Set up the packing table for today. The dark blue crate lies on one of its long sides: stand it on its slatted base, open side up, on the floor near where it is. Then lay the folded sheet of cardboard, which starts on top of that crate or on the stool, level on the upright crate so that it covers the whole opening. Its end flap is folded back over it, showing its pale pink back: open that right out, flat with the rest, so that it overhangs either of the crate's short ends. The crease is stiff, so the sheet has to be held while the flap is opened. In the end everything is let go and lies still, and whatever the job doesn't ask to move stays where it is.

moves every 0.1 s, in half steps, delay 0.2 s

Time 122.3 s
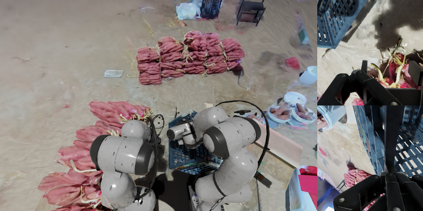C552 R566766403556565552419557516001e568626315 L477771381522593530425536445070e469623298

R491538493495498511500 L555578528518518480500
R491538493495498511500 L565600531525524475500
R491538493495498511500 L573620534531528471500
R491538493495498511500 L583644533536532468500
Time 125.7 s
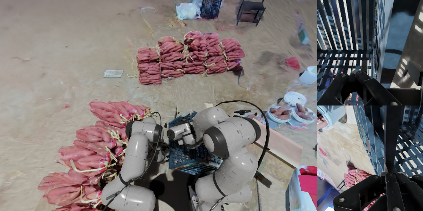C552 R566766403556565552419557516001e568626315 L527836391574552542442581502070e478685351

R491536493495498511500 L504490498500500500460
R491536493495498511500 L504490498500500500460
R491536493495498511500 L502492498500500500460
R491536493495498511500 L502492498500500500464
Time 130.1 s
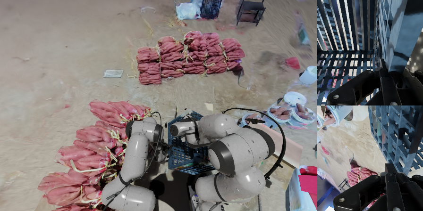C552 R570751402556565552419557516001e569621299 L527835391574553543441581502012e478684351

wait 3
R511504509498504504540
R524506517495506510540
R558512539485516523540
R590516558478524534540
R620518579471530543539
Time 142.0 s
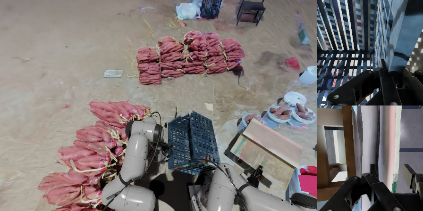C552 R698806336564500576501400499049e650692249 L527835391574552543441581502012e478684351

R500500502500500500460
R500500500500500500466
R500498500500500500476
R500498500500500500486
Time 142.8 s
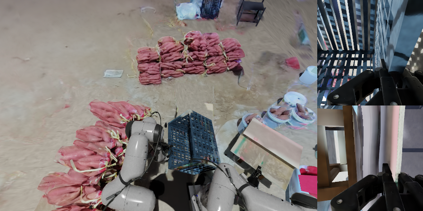C552 R698806336564500577501400499008e650692249 L527835391574552543441581502012e478684351

R502496500 L502496498
R502494500 L502496498
R502492502 L502494498
R502490502 L502494498
R500478502 L502494498
R500466502 L502494498
R500446502 L504494498
R500428502502500496492 L506494499500502502490
R502408502 L512486497497504506490
R502394504506502497492 L520478498497506512490
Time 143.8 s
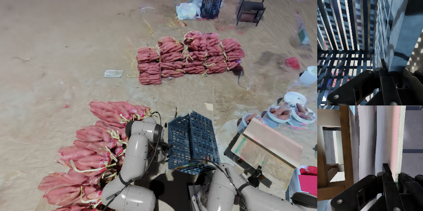C552 R698803336564500577501400500008e650689249 L527835391574552543441581502012e478684351

R502382504506502497492 L532464498494510517490
R498378502508500497492 L545452497492512521490
R492376501508498499492 L555446492489514525490
R486374502508494499492 L562444485487516529490
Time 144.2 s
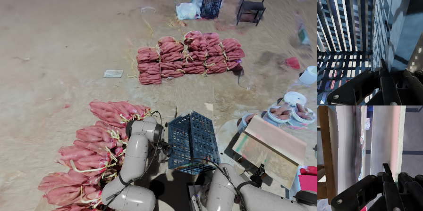C552 R697792336563499578499400500008e647678249 L528834392571557541437578502012e480681350

R477378504506490499492 L567446479485516529490
R469382507506486499492 L567450477483514528490
R463396508506482499492 L567456479483512528490
R459406510506480499492 L564460481481512528490
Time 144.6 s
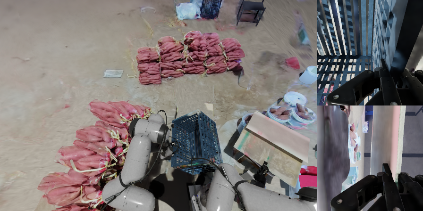C552 R695778336560498580499400499008e643665251 L535827392565569533426568503012e487671345

R463420510506480499492 L562466483481512526490
R467430508506482499492 L560470486481512526490
R475440509506486497492 L549480489483510524490
R481448508506488497492 L541486492483506522490
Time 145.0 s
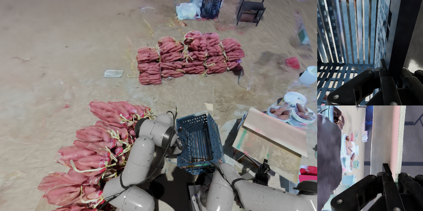C552 R690769337554499584499400499008e638655254 L544820390556579525418557503012e494665339

R487456507508492497492 L531490493486504519490
R493462505508494499492 L525494495488502515490
R500466504508496499492 L517498496489500511490
R504468504508496497492 L510500497489500509490
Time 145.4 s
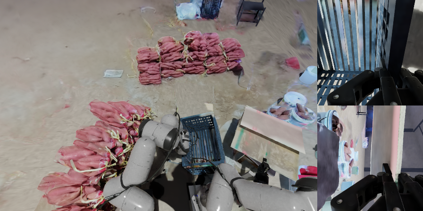C552 R686765338548499587499400499008e634650256 L553815389545588516411544505012e499665337

R506470505508496497492 L506502497489500507490
R506472505508496497492 L503504494489498505490
R506472503508498497492 L503504494489498505490
R508474503508498497492 L505504494489500505490
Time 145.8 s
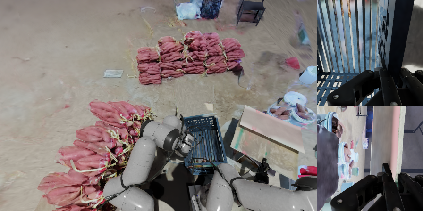C552 R685764338548499588500400499008e634649256 L557814389539591514408539505012e500665336

R508480501506500497492 L509502493487500509490
R506488501 L511502493485500508490
R504496500 L515500494483500510490
L515500494483500512490
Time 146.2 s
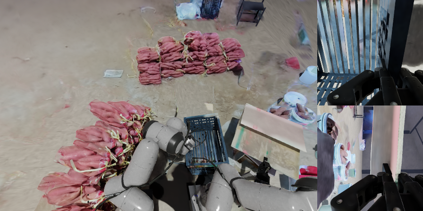C552 R685761338547496588499400497008e633648255 L560813389536593513407535505012e504664333

L517500492480500516490
L521500492478500518490
L527498493478500520490
L529498493478500522490
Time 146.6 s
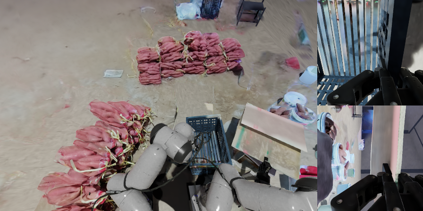C552 R686760338547495588498400496008e633648255 L564812389530595510405530506012e513663325

L533498494477498524490
L533500494477498526490
L529500495477498526490
L523502496477496526490
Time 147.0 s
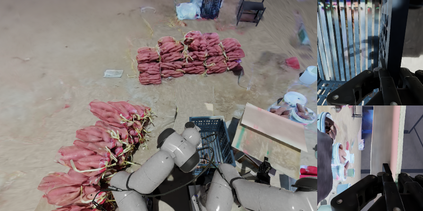C552 R686760338547495588498400496008e633648255 L572811388520598502402520506013e522665317

R500504502 L516502498479496524490
L510502501481496522490
L508504499484496520490
L512506497486496519490
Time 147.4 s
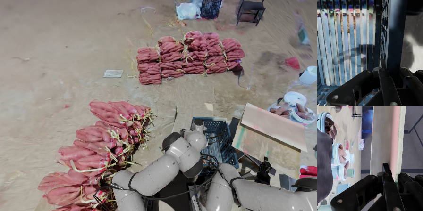C552 R686760338547495588498400496008e633648255 L579810387512599496401512506014e526669313

L515508496488494517490
L515510494488494515490
L511512491491494511490
L513512493493494509490
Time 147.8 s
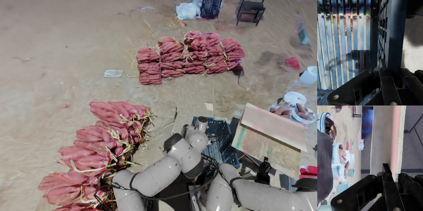C552 R686760338547495588498400495008e633648255 L580809388504599491400504506012e528672313

L515512494495496508490
L515512494495496506490
L515512494495496506490
L515512494498496504490
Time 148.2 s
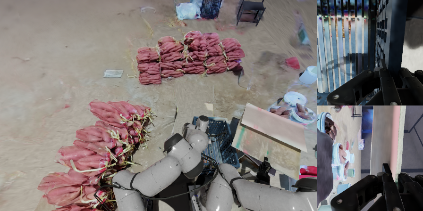C552 R686761338547495588498400495008e633649255 L580809387501599488400502505012e528674314

L515512494498496504490
L515512494498496504490
L515512494498496504490
L515512494498496504490
L515512494498496504490
L515512494498496504490
L515512494498496504490
L515512494498496504540
L515510494498496504540
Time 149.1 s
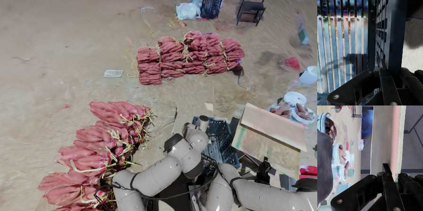C552 R686761339547495588498400496008e633649255 L580809387501599488400502506012e528674314

L515510494498496504540
R500498498 L504506498498494504540
L496488502498494504532
L489470505498494504522
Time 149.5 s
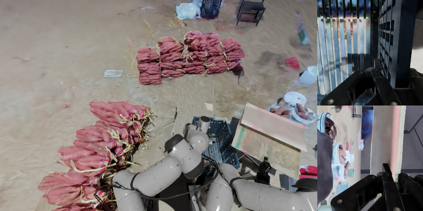C552 R686761339547495588498400496008e633649255 L583810386501599488400502506037e529675313

L483424512498494498512
L478380516499492494500
R496500500 L477344526499488470500
R492504501500498502492 L472322531500484448500
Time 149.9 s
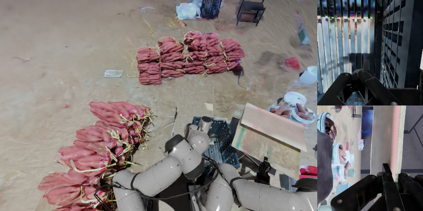C552 R686761339547495588498400496008e633649255 L586808387503599489400504505065e528674314

R477508504500494502492 L474328535500482428500
R465512508500490502492 L476340536501482418500
R446520514500486502492 L471364527501482420500
R432524519500484502492 L467390523504484422500
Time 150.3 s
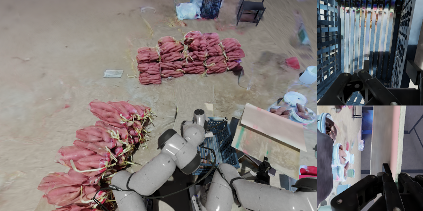C552 R686761339547495588498400496008e633649255 L589792393524597491403524499065e522663315

R417532525502480500492 L472412515508484424500
R404536528502476500492 L481426510510484427500
R402538528502476500492 L492442497514482427500
R402536528502476500492 L505450487514482427500
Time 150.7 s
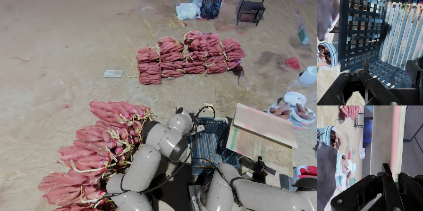C552 R676764341538497592499400497008e635650256 L590774400568573498427567490065e504652324

R411532526502478500492 L520466464518480426500
R417528525504480500492 L531484453522478428500
R427524520504482500492 L536506444523476434500
R436522517502484500492 L537522440523476440500
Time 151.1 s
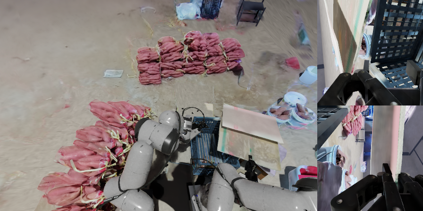C552 R663769345526497596500400497008e638654256 L595769398590542510459591488065e496652330

R446518514502488500492 L533522451521478452500
R455516511502490500492 L530518465518480460500
R465512508502492500492 L518508484515484471500
R471510507502494500492 L508498497512488479500
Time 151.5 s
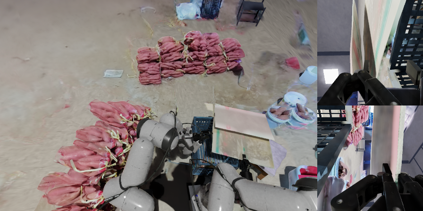C552 R654772348519496598500400496008e640657257 L604773387597513523488599494065e497660335

R479506504 L497490510509492487500
R486504502 L490486517507494491500
R488504503 L486484521507494495500
R488504501 L484484518506494497500
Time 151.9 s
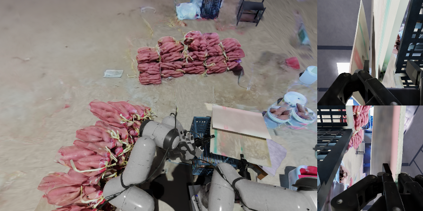C552 R652773348517496598500400496008e641658257 L608775383596503527498600497065e499667338

R488504503 L484486516504496496500
R490504501 L482488514504496496500
R494502501 L483490510
L487494505
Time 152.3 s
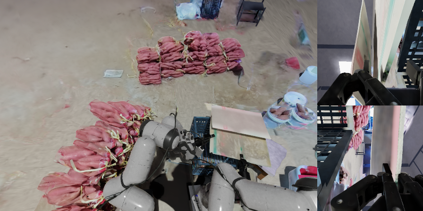C552 R651773348516496599500400496008e642658257 L609774385596502528499600498065e499667338

L490498497
L495498493
L497498492
L498498496
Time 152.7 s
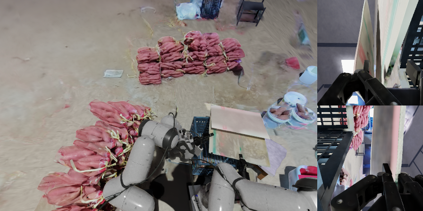C552 R650773349516496599500400496008e642659257 L607773387595500530500600500065e498667339

hold
hold
L500496500
L500496500
L500496500
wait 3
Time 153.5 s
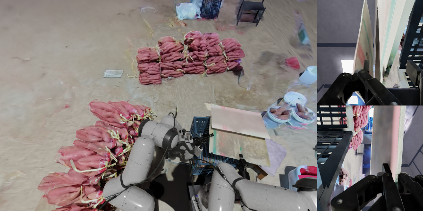C552 R650773349516495599500400495008e642659257 L607773386596500530500600500065e498667339

hold
hold
hold
hold
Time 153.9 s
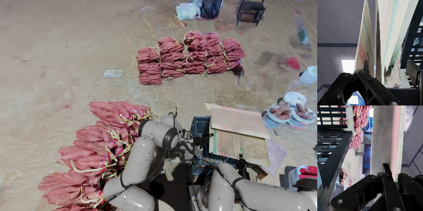C552 R650773349516495599500400495008e642659257 L607773386595500530500600500065e497666338

hold
L510500501500500500460
L518498500500500500460
L518498500500500500460
L516498500500502500460
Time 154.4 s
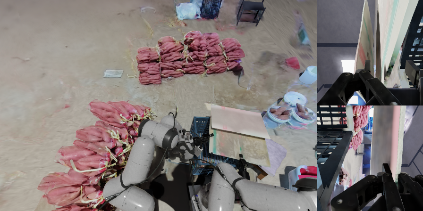C552 R650773349516495599500400495008e642659257 L606773386595500530500600500056e498666338

L514500502500502502460
L510502505500500502470
L510502505500500502480
R500504500 L510502505500502500491
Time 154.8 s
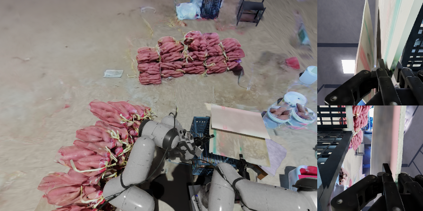C552 R650773349516495599500400495008e642659257 L607772385595500530501600500014e498666338

R500504500 L510502505500502500492
R500504500 L510502505500502500492
R500504500 L510502505
R498504500 L508502503
R496504500 L506502503
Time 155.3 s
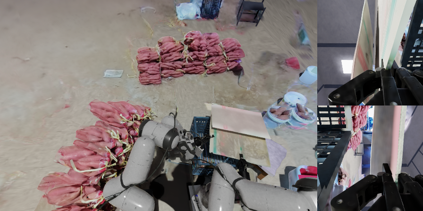C552 R651773349516495599500400494008e642659257 L608772385596500530500600500008e498666338

R496504500 L504504502
R496504500 L502504502
R496504502
R496504502
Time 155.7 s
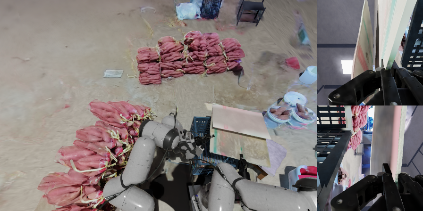C552 R651773348516495599500400495008e642659257 L609772386596500529500600500008e498666338

R496504502
R496502502
R496502502
R496500502
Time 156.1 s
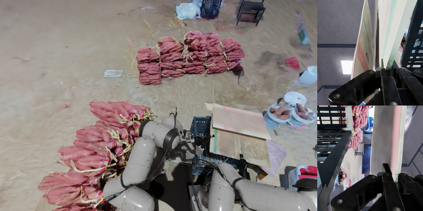C552 R651773348516495599500400495008e642659257 L609773386596500529500600500008e499667338

R496500502
L498496498
L498496498
L498496496
L500496496
L500496496
L500496496
L500496496
L500496496
L500496496
L500496496
L500496496
R500498502500500498532 L500496496
R500498502500500498532 L500496496
R500498502500500500531 L500496496
